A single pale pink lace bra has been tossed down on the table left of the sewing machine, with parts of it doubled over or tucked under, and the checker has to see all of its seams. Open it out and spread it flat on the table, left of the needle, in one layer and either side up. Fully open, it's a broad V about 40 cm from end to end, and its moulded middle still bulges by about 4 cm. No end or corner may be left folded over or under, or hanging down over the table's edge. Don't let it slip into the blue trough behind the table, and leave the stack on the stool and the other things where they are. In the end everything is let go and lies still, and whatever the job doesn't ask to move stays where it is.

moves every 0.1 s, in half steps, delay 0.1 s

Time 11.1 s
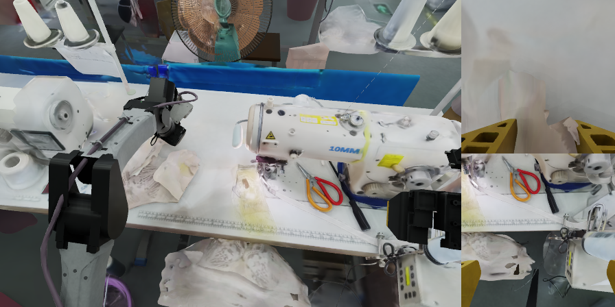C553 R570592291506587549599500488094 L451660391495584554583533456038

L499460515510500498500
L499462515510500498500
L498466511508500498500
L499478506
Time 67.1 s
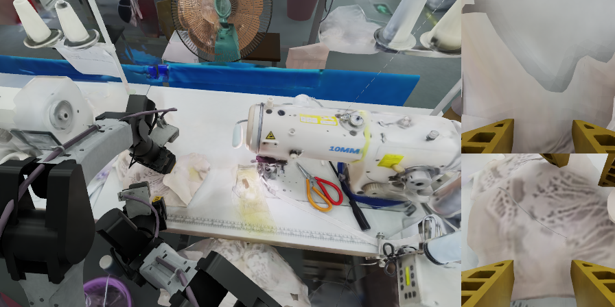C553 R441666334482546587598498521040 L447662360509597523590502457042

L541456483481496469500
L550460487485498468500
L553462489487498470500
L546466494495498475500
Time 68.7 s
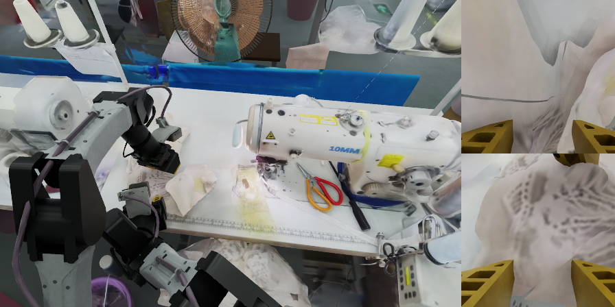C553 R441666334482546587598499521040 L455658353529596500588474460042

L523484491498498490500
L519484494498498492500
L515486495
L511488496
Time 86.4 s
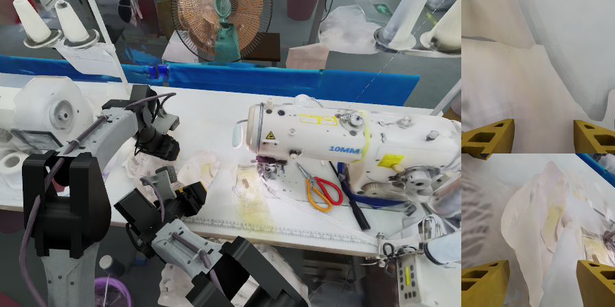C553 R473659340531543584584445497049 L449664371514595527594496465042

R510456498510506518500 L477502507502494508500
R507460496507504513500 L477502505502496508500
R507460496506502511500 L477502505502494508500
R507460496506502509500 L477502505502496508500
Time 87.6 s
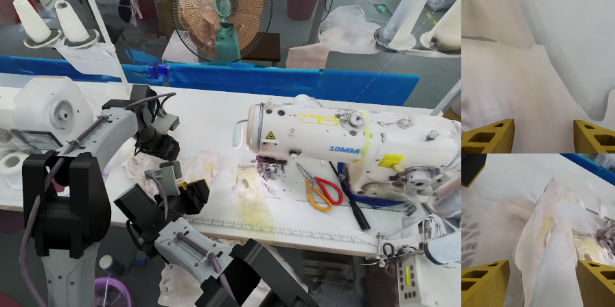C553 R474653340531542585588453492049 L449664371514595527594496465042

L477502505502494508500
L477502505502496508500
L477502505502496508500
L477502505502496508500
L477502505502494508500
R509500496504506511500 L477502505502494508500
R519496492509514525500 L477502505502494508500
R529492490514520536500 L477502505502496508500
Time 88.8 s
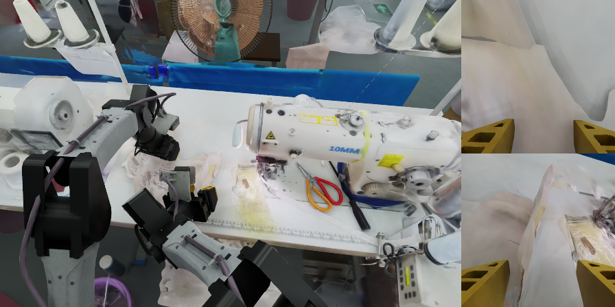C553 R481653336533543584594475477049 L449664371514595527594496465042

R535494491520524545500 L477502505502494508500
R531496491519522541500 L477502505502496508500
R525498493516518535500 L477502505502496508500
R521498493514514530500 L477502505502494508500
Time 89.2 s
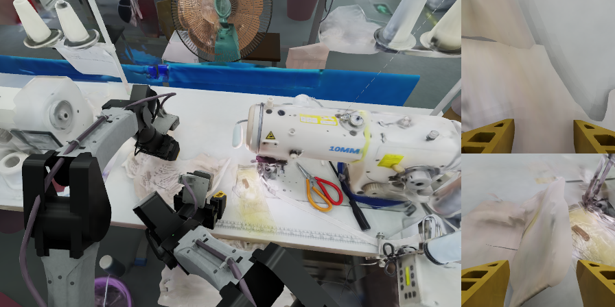C553 R486654334534543584593495465049 L449664371514595527594496465042

R514494497511508522500 L477502505502494508500
R512494497508506517500 L477502505502496508500
R510496498507506515500 L477502505502496508500
R512498497508506517500 L477502505502496508500
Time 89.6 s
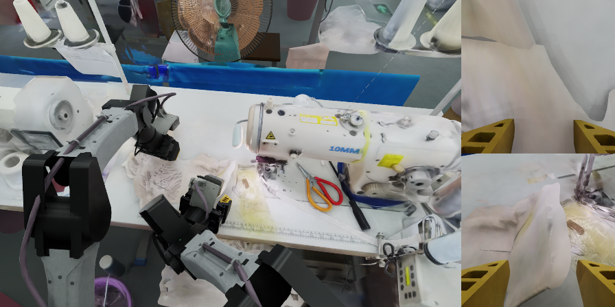C553 R488655333534542584592505461049 L449664371514595527594496465042

R514502497508506517500 L477502505502494508500
R512500499505506513500 L477502505502494508500
R504496501504504509500 L477502505502496508500
R500494502504502507500 L477502505502496508500
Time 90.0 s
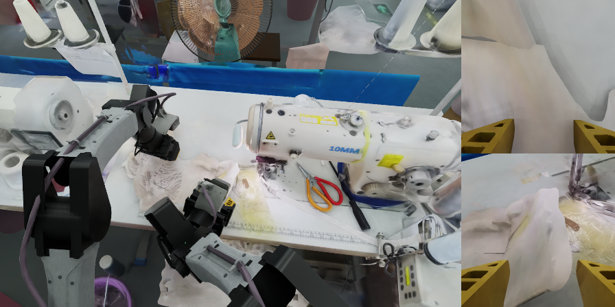C553 R490656333534542584590511458049 L449664371514595527594496465042

R498494502 L477502505502496508500
R498494502 L477502505502494508500
R498492502 L477502505502494508500
R498494502 L477502505502496508500
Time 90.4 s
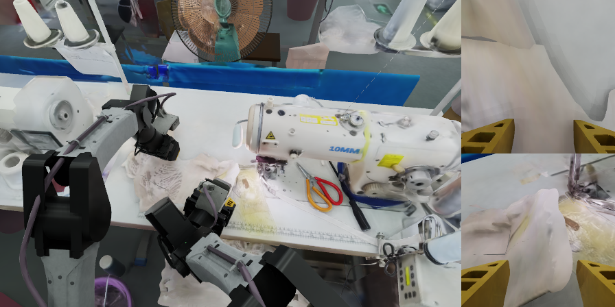C553 R490655333534542584590512458049 L449664371514595527594496465042

R500496502 L477502505502496508500
L477502505502496508500
L477502505502494508500
L477502505502494508500
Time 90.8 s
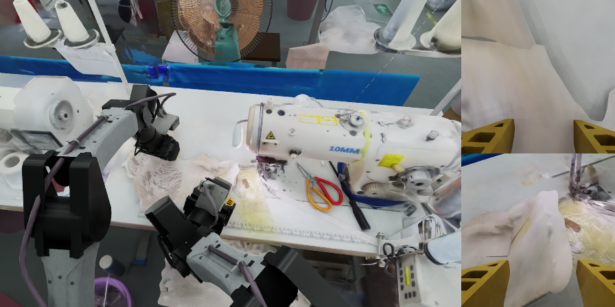C553 R490655333533542584590514458049 L449664372514595527594496465042

L477502505502494508500
L477502505502496508500
L477502505502496508500
R511502504497496495512 L477502505502496508500
R524506509496494489512 L477502505502494508500
R535510511492492483517 L477502505502494508500
R537512509491492479512 L477502505502496508500
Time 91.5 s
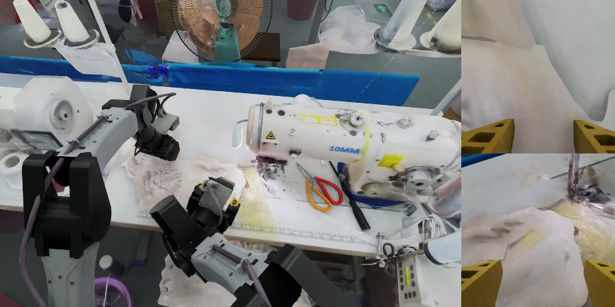C553 R493655334533541585590513458063 L449664372514595527594496465042

R531520504489490478508 L477502505502496508500
R527524500489488478500 L477502505502496508500
R524530499489488478500 L477502505502494508500
R520530498489488478500 L477502505502494508500
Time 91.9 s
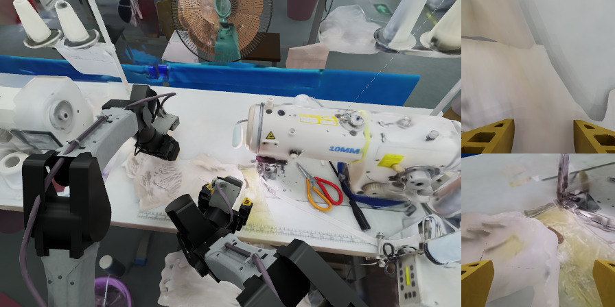C553 R499658335534541585592504461073 L449664372514595527594496465042

R514528497490490480500 L477502505502496508500
R507530496490492484500 L477502505502496508500
R505530495491492486500 L477502505502496508500
R505536495491494488500 L477502505502494508500
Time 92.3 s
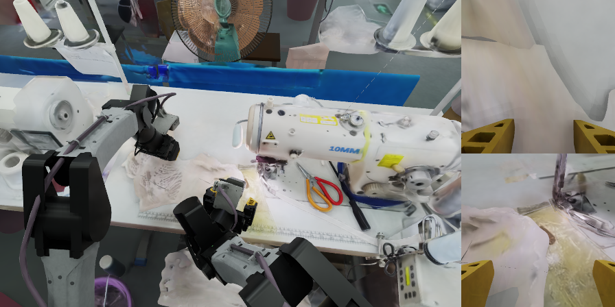C553 R501660335533541585594498465073 L449664372514595527594496465042

R505534495492496490500 L477502505502494508500
R505538497492496490500 L477502505502496508500
R505544495491496488500 L477502505502496508500
R507550494489496486500 L477502505502496508500
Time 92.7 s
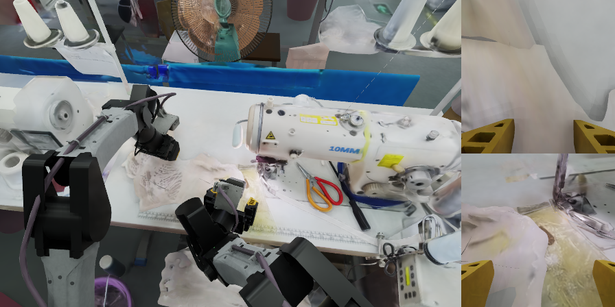C553 R502660335532540586594497466073 L449664372514595527594496465042

R505550493489496486500 L477502505502494508500
R505550493489496488500 L477502505502494508500
R505546493490498490500 L477502505502496508500
R505544493490498490500 L477502505502496508500
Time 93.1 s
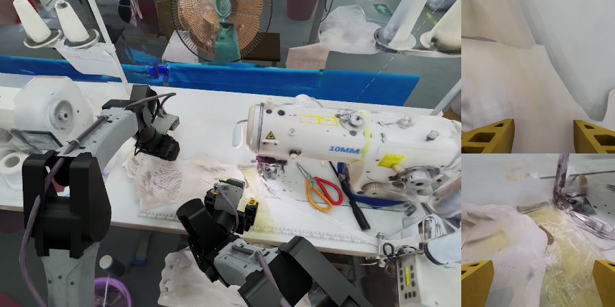C553 R502660335532540586594495467073 L449664372514595527594496465042

R505544493490498490500 L477502505502496508500
R505544493490498490500 L477502505502494508500
R503536495492498493500 L477502505502494508500
R502518498 L477502505502496508500
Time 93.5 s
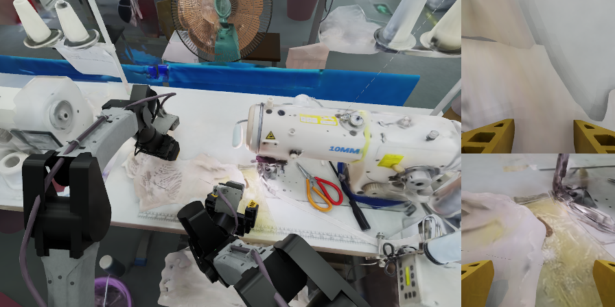C553 R502664334533541585594491467073 L449664372514595527594496465042

R500506500 L477502505502496508500
L477502505502496508500
L477502505502494508500
L477502505502494508500
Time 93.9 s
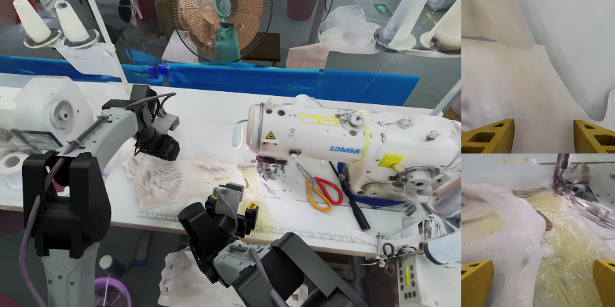C553 R503666334533542585594490468073 L449664372514595527594496465042

L477502505502496508500
L477502505502496508500
L477502505502496508500
L477502505502494508500
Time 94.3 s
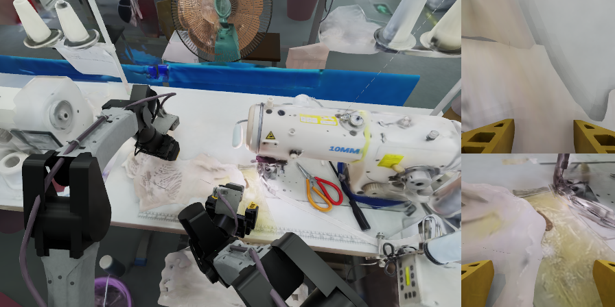C553 R503666334533542585594490468073 L449664372514595527594496465042

L477502505502494508500
L485486507502496508500
L492472510502496508500
L508458510504496507500
L527446511505496505500
L549440510511498502500
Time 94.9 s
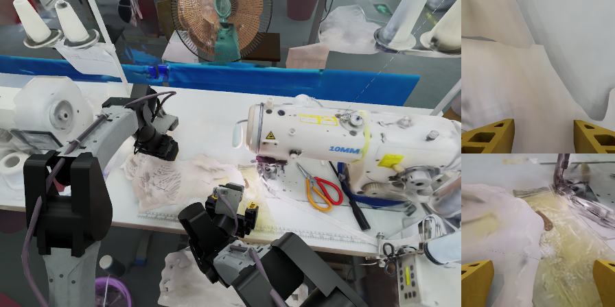C553 R503666334533542585594490468073 L448663370510597523594498467042

L574434513518500498500
L591436513525506491500
L594440511528508486500
L587438506525510484500
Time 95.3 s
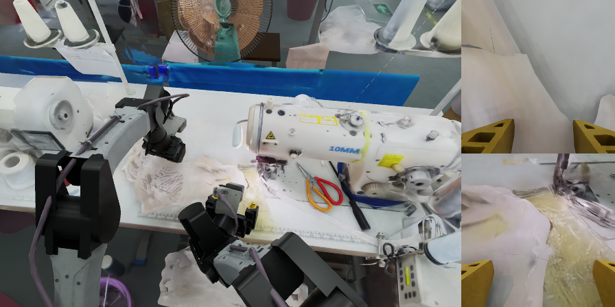C553 R503666334533542585594490468073 L454664370506597526594503467042

L566436504519508486500
L560438506519506484500
L561438507519506484500
L565440507519508484500
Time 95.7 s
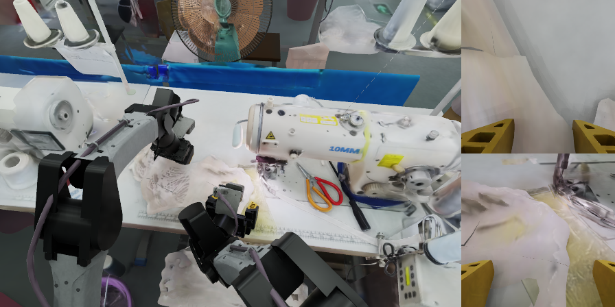C553 R503666334533542585594490468073 L460664370507595531593504465042

L567440506519510484500
L564440505519510484500
L562442503517508482500
L562442503515508483500
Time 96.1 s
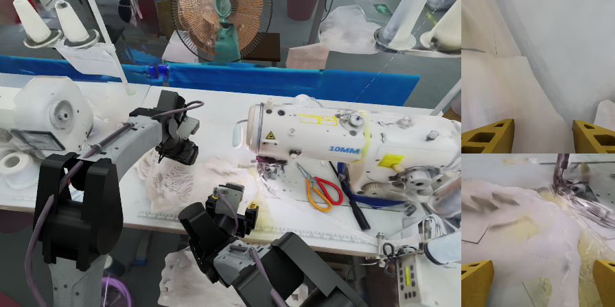C553 R503666334533542585594490468073 L463664370509593534593505463042

L560442504515508483500
L558444502513508483500
L553444501513508483500
L547444502511508485500
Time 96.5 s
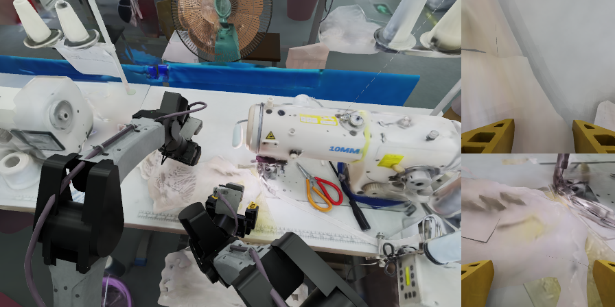C553 R503666334533542585594490468073 L465664370510593536593505463042

L547442502511508485500
L547442502511508485500
L547442502511508485500
L542444503509506486500
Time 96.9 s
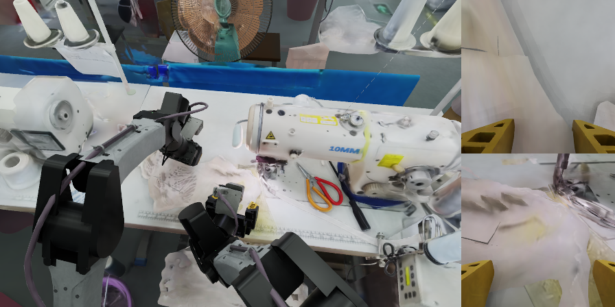C553 R503666334533542585594490468073 L466663370510592537592505462042

L534448505509506486500
L512456510508502490500
L491462514509498496500
L485472515508496500500
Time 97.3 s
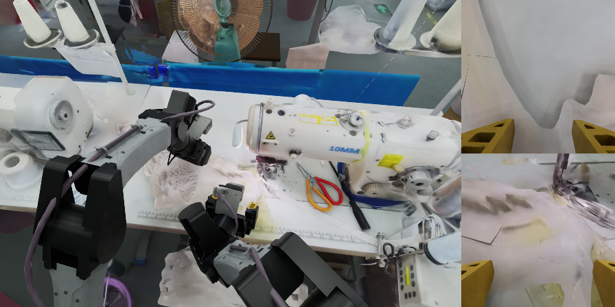C553 R503666334533542585594490468073 L473659368519591537591498458042

L484482514507496503500
L484492512505496503500
L486494511503496503500
L488494511
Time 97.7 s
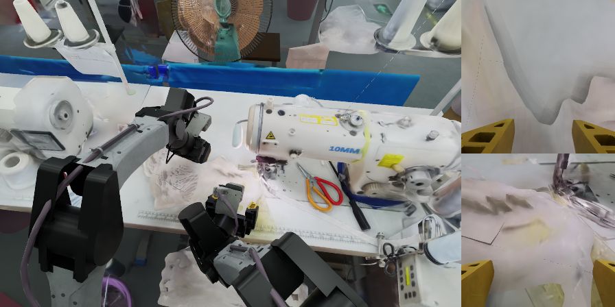C553 R503666334533542585594490468073 L473658369519591538591499458042

L494494509
L497496507
L499500504
hold
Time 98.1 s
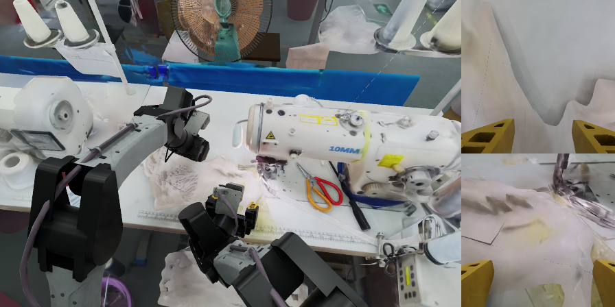C553 R503666334533542585594490468073 L472657370518590539591500459042

hold
L500506498
L500506498
L502506498
L500506498
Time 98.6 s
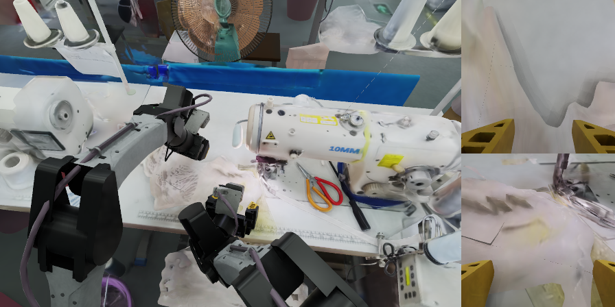C553 R503666334533542585594490468073 L472656370518590540591500459042

L500506498
L500506498
L500506498
R491506496490504512477 L500506498
R482512492480508523477 L500506498
R480514494483508526483 L502506498
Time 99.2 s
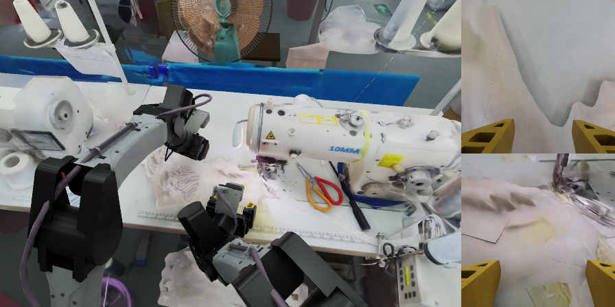C553 R502666334534545583594490467057 L472656370518590540591500459042

R482518494491506526494 L500506498
R485522497494502520500 L500506498
R489524496495498513500 L500506498
R487524499494496509500 L500506498
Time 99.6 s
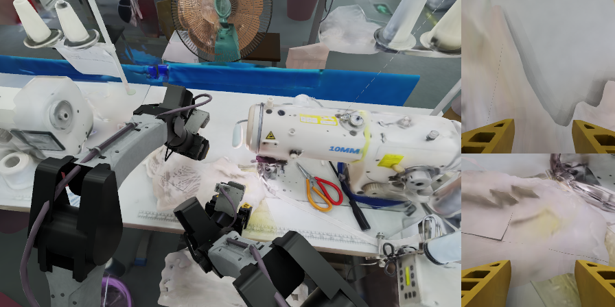C553 R502667334535550579592497462046 L472656370518590540591500459042

R485526497493496506500 L500506498
R477524499493494506500 L500506498
R472524502493494506500 L500506498
R460524502493492504500 L500506498
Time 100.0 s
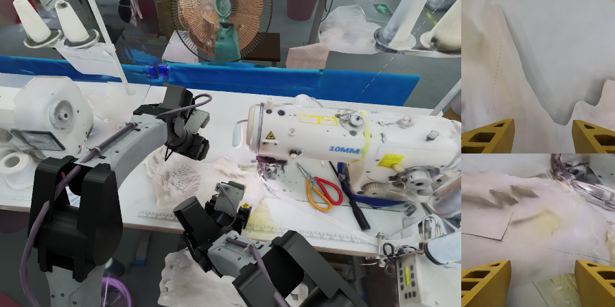C553 R501667334534550579592497461046 L472656370518590540591500459042

R449526503493490504500 L500504498
R447526499493488504500 L500504498
R450526496493488504500 L500504498
R456526495491490504500 L500504498
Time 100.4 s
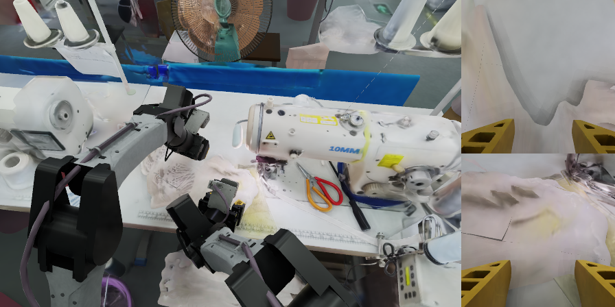C553 R496667336533550580593498463046 L472656370518590540591500459042

R464526495491492504500 L500504498
R466526495493492504500 L500504498
R464526493493490504500 L500504498
R462526494493490504500 L500504498
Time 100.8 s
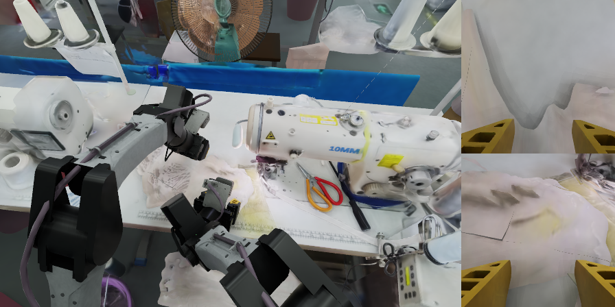C553 R493667337532551580593498464046 L472656370518590540591500459042

R462526494492490502500 L500504498
R464526493492490502500 L500504498
R472526492492492502500 L500504498
R478528490490492502500 L500504498
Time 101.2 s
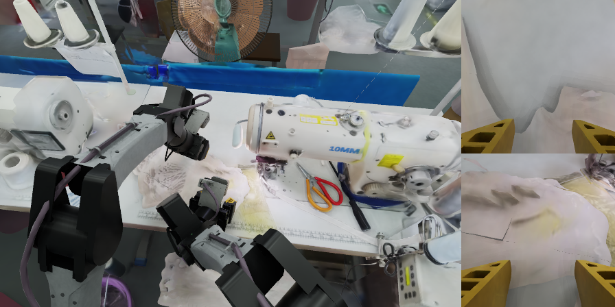C553 R491667337531550581594498465046 L472656370518590540591500459042

R479526490492492502500 L500504498
R479526490492492502500 L500504498
R479526490492492502500
R482526492492494502500
